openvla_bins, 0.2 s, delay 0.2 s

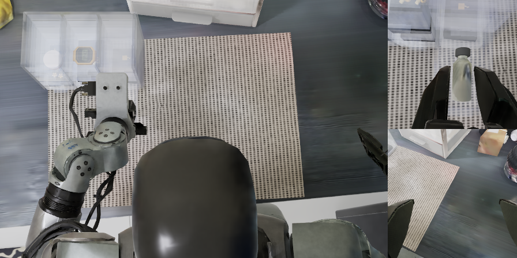R 277 -12 816, -39 -60 70, 89 -44 12, 82. L -126 -44 1009, 1 -45 90, 100 1 -1, 23. Camera 1043, 0 -18 -98

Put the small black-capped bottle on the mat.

128 128 128 128 128 128 255 128 128 128 128 128 128 70
